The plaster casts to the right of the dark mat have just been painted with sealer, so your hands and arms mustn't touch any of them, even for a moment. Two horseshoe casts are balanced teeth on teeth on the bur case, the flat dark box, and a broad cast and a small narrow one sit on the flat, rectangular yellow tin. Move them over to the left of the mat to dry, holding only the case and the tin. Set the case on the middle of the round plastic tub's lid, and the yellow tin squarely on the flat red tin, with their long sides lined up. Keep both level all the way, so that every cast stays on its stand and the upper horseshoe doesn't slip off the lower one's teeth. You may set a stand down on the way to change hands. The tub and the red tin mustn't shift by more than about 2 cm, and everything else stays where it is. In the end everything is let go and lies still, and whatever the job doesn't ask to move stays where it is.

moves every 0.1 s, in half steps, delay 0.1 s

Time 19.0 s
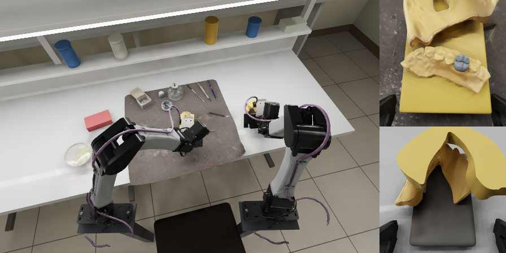C558 R579712399493568573600500510089 L495712372494576565600503506090

R497494506 L511508506502504493500
R497496506 L513506499500504494500
R497496506 L510504496500504494500
R498496504 L509506495499504496500
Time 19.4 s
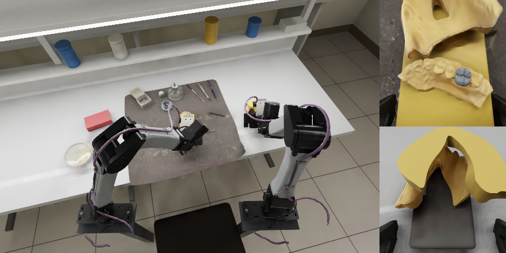C558 R578712400493567574600500510089 L496712374495575566600502505090

L507506496
L503506494
L500506494
L499506496
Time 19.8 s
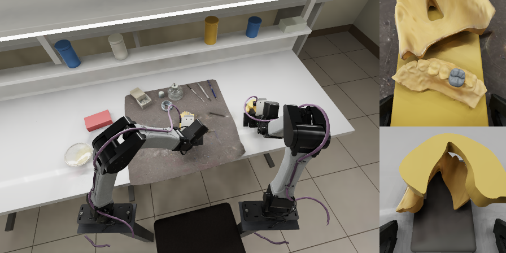C558 R578711400493566575600500509089 L497713374497575566600501504090

hold
hold
hold
hold
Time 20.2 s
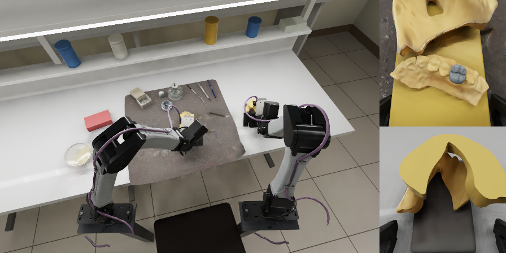C558 R578711400493566575600500509089 L497713373497576565600500504090

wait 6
R499502499500500500460 L499500499500500500460
R499502499500500500460 L499500499500500500460
R499502499500500500460 L500498500500500500460
R500502497499500501460 L500498500500498500460
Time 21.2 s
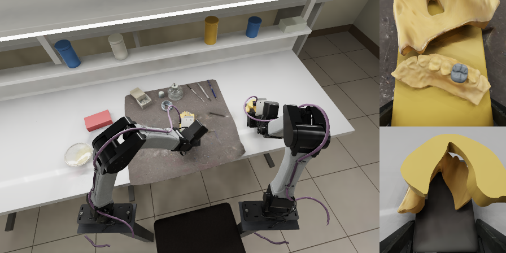C558 R578711400493566575600500509055 L497713373497576565600501504070

R500502497499500501460 L500498500500500500460
R500502497500500500460 L500498500500500500460
hold
hold
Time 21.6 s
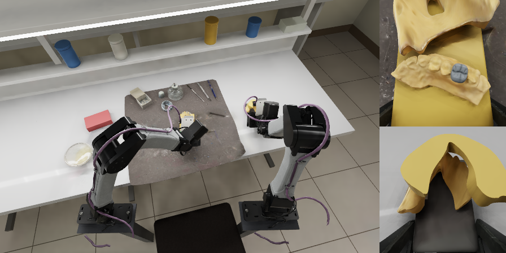C558 R578711400493566575600500509054 L497713373497576565600501504070

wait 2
R500488500 L500486500
R500474500 L500474500
R486452494 L492446500
R472428491 L486418500
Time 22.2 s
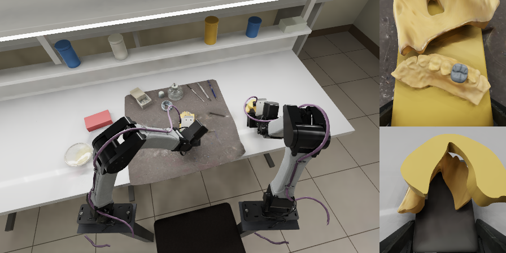C558 R578711400493567574600500509054 L497713373497576565600501504070

R433418481501502501490 L467400500501508499490
R403416476507502502490 L453390509506518495490
R378436464507504502490 L425394516513528490490
R372454458507508502490 L403408517514538492490
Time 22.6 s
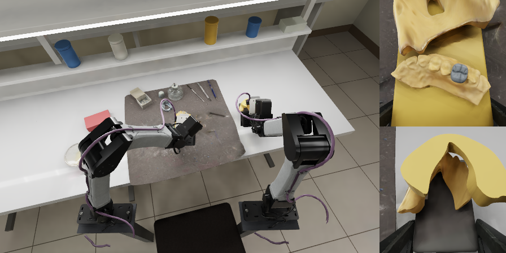C558 R565703395491569572599500512054 L489706370498580560600504499070

R377466460507514502490 L396428518514544492490
R381466464508518503490 L405438521517548489490
R384460467511520503490 L413440524520554486490
R382456471514522506490 L420440526523558487490
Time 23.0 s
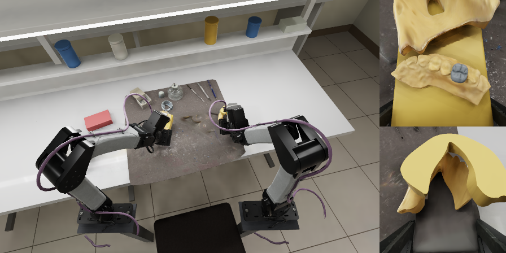C558 R538704383490572569599499516054 L462703367507583555598504482070

R376452477517522506490 L423438529524562485490
R372454481515524508490 L424438530527564485490
R375468478513524505490 L421440527527566488490
R381476472508524503490 L420444520527570491490
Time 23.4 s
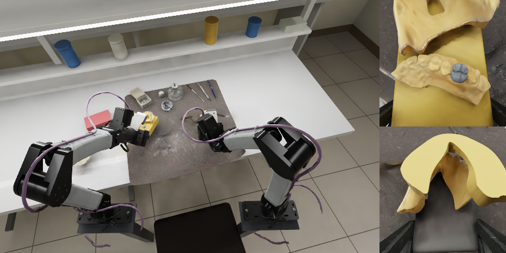C558 R516701376490570571599500515054 L443702367518583552594500467070

R402486477510522502490 L418450515524572491490
R419494481508522500490 L416448513524574491490
R458502496508520500490 L416446522526574489490
R484506507508520500490 L415448520526574489490
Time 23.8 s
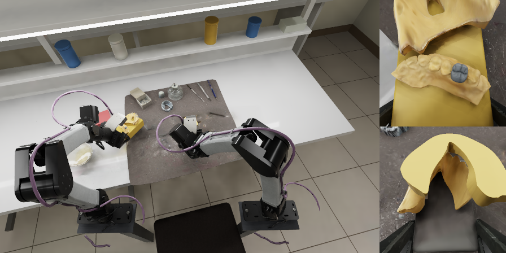C558 R495704369492570571599500512054 L420701367532583546584498445070

R502494514511516500490 L415454512523574489490
R505480520513514502490 L414458505522572488490
R502470523513510502490 L419460499520568486490
R499468523513510502490 L425460494517564484490
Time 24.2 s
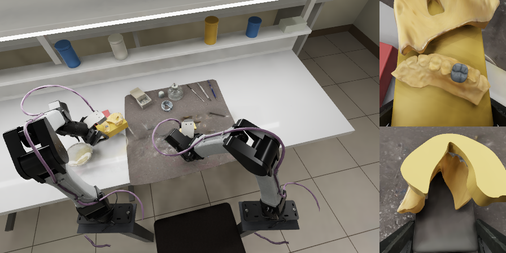C558 R496707368495570571600499508054 L398700368543582537566500425070

R499468523511508503490 L454460492515552483490
R499468523511508503490 L479460489512542481490
R498474518510506502490 L512462489511528479490
R498480513507504502490 L527464494509518480490
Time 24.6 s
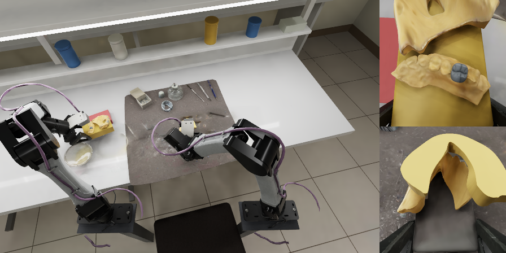C558 R496705370496568573600499506054 L385699367550582530549502413070

R498486507 L531468498508508482490
R500492503 L527468505508504482490
R500496500 L525468506508500482490
L524468508508500482490
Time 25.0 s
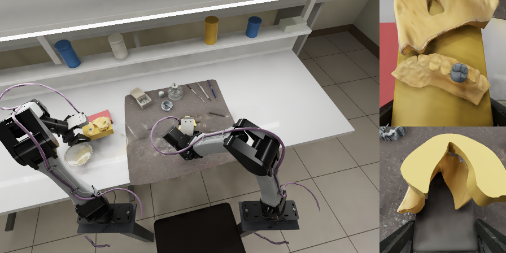C558 R496704370497566575600499505054 L387699365552581527545501411070

L522470509506498483490
L517474512508498485490
L512482510506498489490
L510488507504498493490
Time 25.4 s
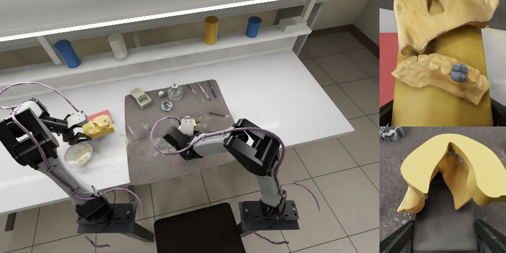C558 R496704370497566575600499505054 L389696366556577529545501411070

L506496503
hold
hold
hold
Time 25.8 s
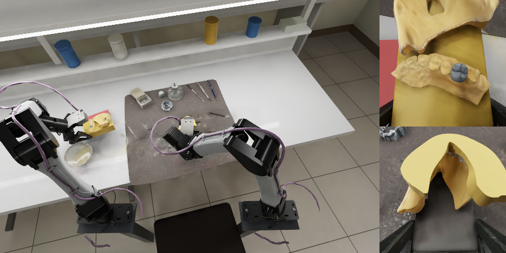C558 R496704370497566575600499505054 L389695367558576530546501411070

hold
R500508500 L490502512
R500520500 L482502525
R500530500 L466504551
R500538500 L457508571
R503546497 L454516576
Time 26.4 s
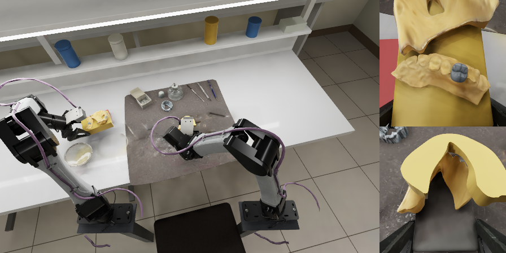C558 R495704371496566575600501505054 L386694372557576532546503411070

R504552496 L457518574494498497490
R507548496 L467532558493498496490
R507540496 L476544545493498496490
R506534497 L491548522492498494490
